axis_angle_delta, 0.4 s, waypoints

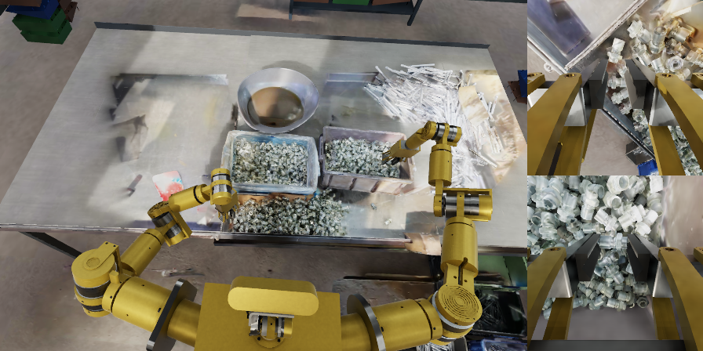R 706 -510 103, 26 0 -97, -1 -100 0, 30. L 392 187 56, -1 0 -100, 79 -62 -1, 18. Camera -91 15 1313, 49 3 -87, 8 -100 1

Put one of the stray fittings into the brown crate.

right position: 0.0 0.0 0.0; gripper: 0.0
left position: 0.7 1.1 -1.1; rotation: -0.02 0.00 -1.00 6.9; gripper: 1.9
